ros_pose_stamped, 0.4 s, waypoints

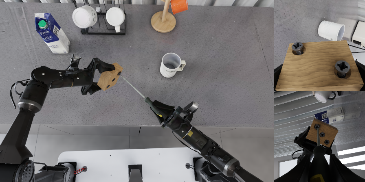R 220 -81 165, 67 74 0, -17 15 -97, 27. L 338 101 172, 26 -79 -56, 41 -43 80, 88. Camera 66 1 789, 33 -2 -94, -3 -100 1
right_pose: {position: {x: 0.2203, y: -0.0806, z: 0.1645}, orientation: {x: -0.626, y: 0.330, z: -0.177, w: 0.684}}
right_gripper: {position: 0.0272}
left_pose: {position: {x: 0.3380, y: 0.1012, z: 0.1719}, orientation: {x: 0.847, y: 0.250, z: 0.016, w: 0.469}}
left_gripper: {position: 0.0881}

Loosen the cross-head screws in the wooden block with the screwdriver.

right_pose: {position: {x: 0.2199, y: -0.0817, z: 0.1620}, orientation: {x: -0.627, y: 0.331, z: -0.178, w: 0.682}}
right_gripper: {position: 0.0000}
left_pose: {position: {x: 0.3389, y: 0.1038, z: 0.1699}, orientation: {x: 0.845, y: 0.256, z: 0.018, w: 0.468}}
left_gripper: {position: 0.0472}
